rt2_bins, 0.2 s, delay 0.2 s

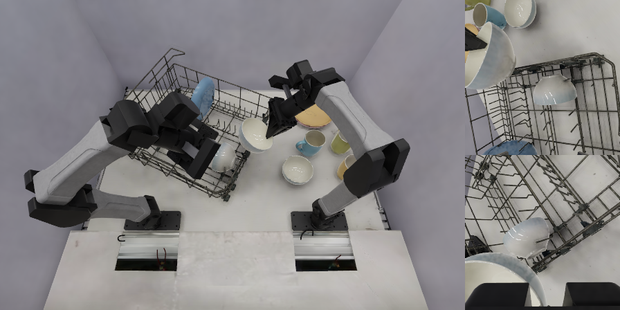R 227 -110 239, 3 61 -79, 38 -74 -56, 4. L 156 117 311, 27 -47 -84, -69 52 -51, 74. Camera -191 10 855, 49 0 -87, 0 -100 0

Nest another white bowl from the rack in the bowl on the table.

0 129 111 123 117 126 124 255 129 127 125 127 134 140 1
